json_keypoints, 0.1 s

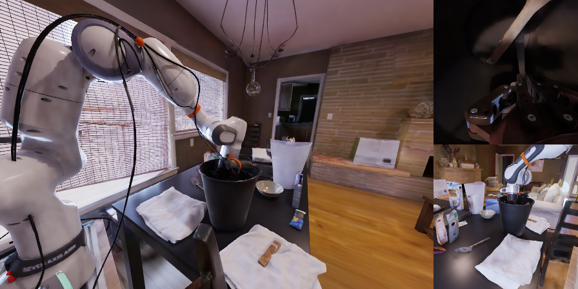R 544 -102 155, -13 18 -97, -95 25 18, 12. Camera 89 -526 510, 69 69 -22, 70 -71 1
{"arm": {"points": [560.0, -123.9, 272.4, 559.2, -106.5, 152.6, 528.8, -98.4, 158.2]}}

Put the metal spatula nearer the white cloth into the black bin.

{"arm": {"points": [554.9, -125.1, 258.8, 551.5, -108.7, 139.6, 532.3, -103.9, 142.5]}}
